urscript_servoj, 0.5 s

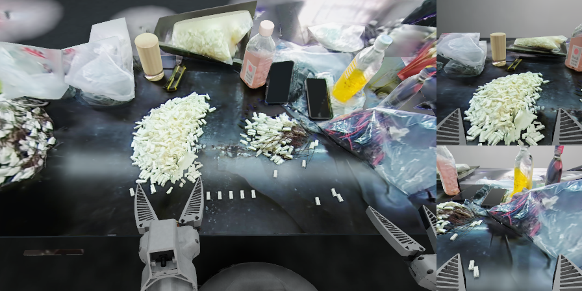R joints -82 0 3 -121 -1 -61 -2, 421 -273 108, 88 -8 -46, -8 -100 2, 119. L joints 68 0 -1 -103 1 53 1, 517 254 144, 91 4 -40, 4 -100 -2, 119. Base. Camera 354 190 639, 46 -9 -88, -10 -99 5
servoj([-1.4344, 0.0062, 0.0459, -2.1194, -0.0145, -1.0668, -0.0308]) # right
rq_move(2) # right
servoj([1.1824, 0.0068, -0.0177, -1.8001, 0.0103, 0.9330, 0.0184]) # left
rq_move(3) # left
set_base([0.000, 0.000, 0.0000])

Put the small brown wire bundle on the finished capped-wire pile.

servoj([-1.5329, 0.0259, 0.0700, -2.2456, -0.0165, -1.0945, -0.0463]) # right
set_base([0.025, 0.001, 0.0432])
